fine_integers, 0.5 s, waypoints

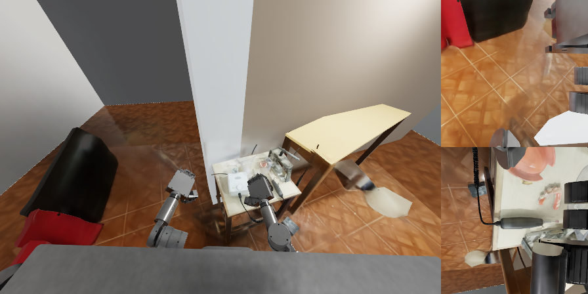R 451 -187 98, 19 -44 -88, -92 23 -31, 60, tips -59 -58 142, -75 -126 141, -51 -146 140, -5 -90 64. L 430 229 154, -3 34 -94, 97 24 6, 75, tips -58 70 137, -72 151 129, -53 183 130, -11 105 32. Base. Camera 58 -1 807, 73 5 -68, 3 -100 -3
45085,-18733,9844,17437,-23735,7285,5970,-5903,-5785,14198,-7472,-12578,14117,-5144,-14551,13979,-547,-8993,6395,42997,22885,15441,-17595,-22808,-3774,7545,-5798,7029,13723,-7193,15147,12902,-5276,18302,12982,-1111,10466,3206,0,0,0

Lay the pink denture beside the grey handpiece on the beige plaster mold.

41146,-19229,12864,17437,-23802,7133,6282,-5882,-5868,14142,-7466,-12567,14112,-5130,-14525,13970,-549,-8987,6375,43000,22875,15453,-17520,-22812,-3728,7661,-5783,7090,13682,-7174,15110,12896,-5194,18143,12992,-1105,10466,3226,-11,5,-14
